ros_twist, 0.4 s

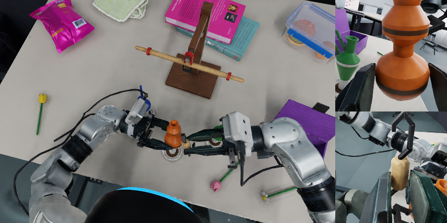R 210 -24 231, -30 94 -18, 95 28 -8, 14. L 240 18 128, -10 -98 14, -95 14 29, 46. Camera 88 -9 693, 36 9 -93, 25 -97 0

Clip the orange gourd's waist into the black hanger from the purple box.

right_twist: {linear: {x: -0.001, y: 0.004, z: 0.002}, angular: {x: 0.08, y: 0.02, z: 0.02}}
right_gripper: {position: 0.000}
left_twist: {linear: {x: -0.013, y: -0.028, z: 0.018}, angular: {x: -0.02, y: 0.19, z: -0.04}}
left_gripper: {position: 0.032}
